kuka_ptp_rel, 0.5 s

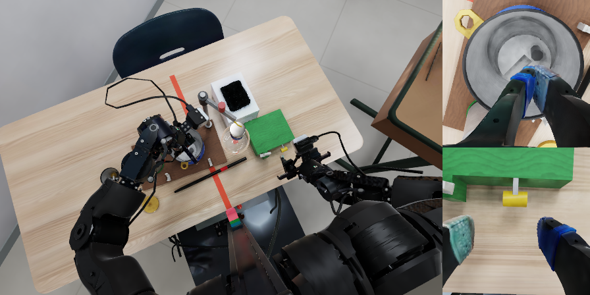R joints -31 69 -36 109 69 -30 5, 163 -246 78, 58 1 -81, 2 -100 0, 45. L joints -55 -21 69 74 -54 -26 71, 322 31 137, 7 -23 -97, -96 -28 0, 0. Camera 144 1 770, 18 -8 -98, -41 -91 0

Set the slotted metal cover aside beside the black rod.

R: PTP_REL {A1 -1.08, A2 -4.95, A3 3.81, A4 -1.76, A5 -0.47, A6 -1.01, A7 -1.83}
R: GRIP(45.6)
L: PTP_REL {A1 -0.24, A2 -0.22, A3 0.47, A4 0.22, A5 -0.18, A6 -0.03, A7 -0.53}
